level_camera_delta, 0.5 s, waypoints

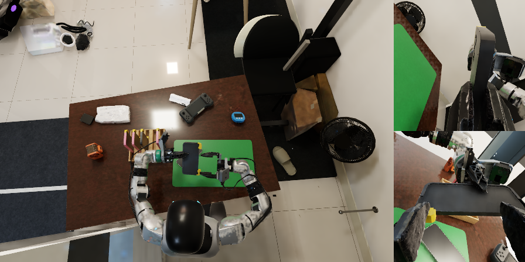R 17 933 190, -99 6 8, 4 -51 86, 76. L -61 938 236, 99 -11 3, -8 -85 -52, 10. Camera 1151, -1 94 35, 100 1 0

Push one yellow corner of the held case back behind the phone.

R496529513500500500501 L500501500500500500490
